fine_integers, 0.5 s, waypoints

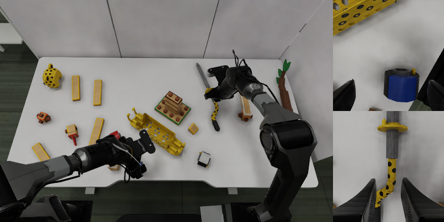R 437 -214 86, 18 7 -98, 29 -96 -1, 28. L 183 92 84, 13 -19 -97, -88 -48 -2, 79. Camera 4 -2 856, 43 -1 -90, 2 -100 2
43737,-21416,8605,-30543,-4504,-2929,2753,18272,9234,8407,26024,-15437,3166,7948

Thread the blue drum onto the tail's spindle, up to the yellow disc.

43653,-21636,8564,-30631,-4471,-2811,2646,16138,10558,7977,25629,-15932,3070,7922
